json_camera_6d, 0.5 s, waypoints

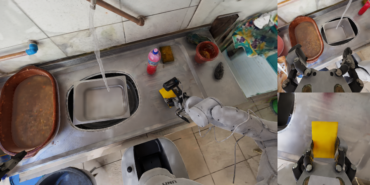R 177 20 670, -29 -21 93, 85 -51 15, 70. L -417 172 377, 9 -61 79, 99 12 -2, 120. Camera 819, 0 -28 -96
{"right": {"position": [0.177, 0.020, 0.670], "rotation": [-0.446, -0.833, -0.328, 0.845, -0.513, 0.151], "gripper": 0.070}, "left": {"position": [-0.417, 0.172, 0.377], "rotation": [0.084, -0.786, -0.612, 0.992, 0.123, -0.022], "gripper": 0.120}}

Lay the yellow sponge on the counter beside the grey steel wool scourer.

{"right": {"position": [-0.020, -0.010, 0.656], "rotation": [-0.665, -0.640, -0.385, 0.606, -0.764, 0.221], "gripper": 0.029}, "left": {"position": [-0.417, 0.172, 0.377], "rotation": [0.084, -0.786, -0.612, 0.992, 0.123, -0.022], "gripper": 0.120}}
